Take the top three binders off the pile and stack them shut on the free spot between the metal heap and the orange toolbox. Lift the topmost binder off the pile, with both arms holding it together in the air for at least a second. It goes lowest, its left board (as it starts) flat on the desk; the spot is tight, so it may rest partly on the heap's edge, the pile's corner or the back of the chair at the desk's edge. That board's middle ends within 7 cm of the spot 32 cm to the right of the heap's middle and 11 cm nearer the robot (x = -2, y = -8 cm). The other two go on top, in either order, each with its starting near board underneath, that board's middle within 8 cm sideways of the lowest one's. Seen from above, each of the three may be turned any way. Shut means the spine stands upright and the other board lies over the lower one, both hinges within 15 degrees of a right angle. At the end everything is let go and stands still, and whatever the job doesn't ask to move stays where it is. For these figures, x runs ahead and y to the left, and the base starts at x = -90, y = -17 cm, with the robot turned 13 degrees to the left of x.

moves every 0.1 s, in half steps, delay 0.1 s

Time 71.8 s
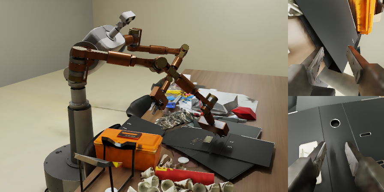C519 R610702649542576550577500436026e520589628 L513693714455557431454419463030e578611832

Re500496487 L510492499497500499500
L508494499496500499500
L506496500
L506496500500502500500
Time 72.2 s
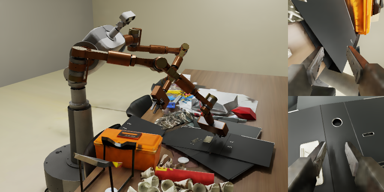C519 R609703650541576550577500437026e520589627 L515691714455555430454418465030e578610832

L506496498
L508496498498500501500
L504496501
L504498501
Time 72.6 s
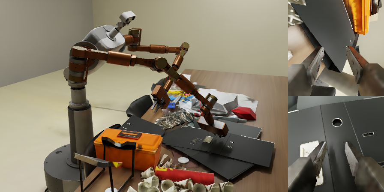C519 R609703650541576550577500436026e520589627 L516690713454555430453418467030e578608832

L504498501
L504496499498502501500
L504498499
L504498499e498506507
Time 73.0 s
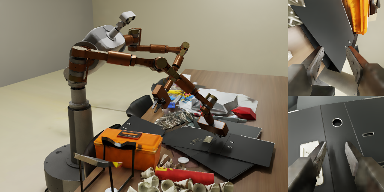C519 R609703650541576550577500436026e520589627 L516689713453554430454417468030e579608832

L504498501e497506509
L504498501
L504498501497500499500
L504498499
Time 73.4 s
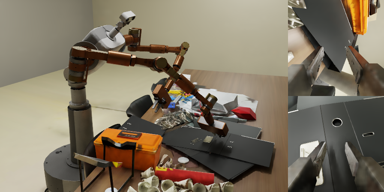C519 R609703650541576550577500436026e520589627 L517689713453553430453417468030e578608833

L504498499
L503498501
Re501498489
Re501498489
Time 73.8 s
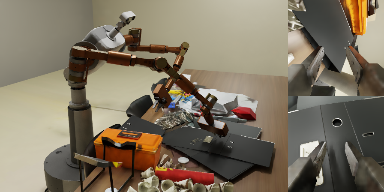C519 R609703650541576550577500436026e520588627 L518688713453553429453417469030e578608834

hold
hold
hold
R504508499 L502502487498502494500
R507516496 L505502475496502489500
